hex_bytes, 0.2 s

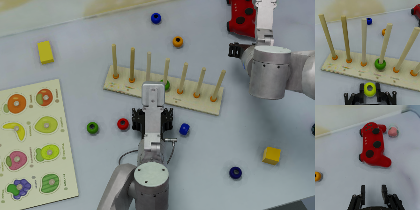R 202 767 488, 6 74 67, 100 0 -8, 33. L -11 824 359, 0 53 85, 100 0 1, 24. Camera 842, 0 91 41, 100 0 0

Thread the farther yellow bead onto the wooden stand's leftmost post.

80080080080080080089E8727DB7C27FA7F6804BEA
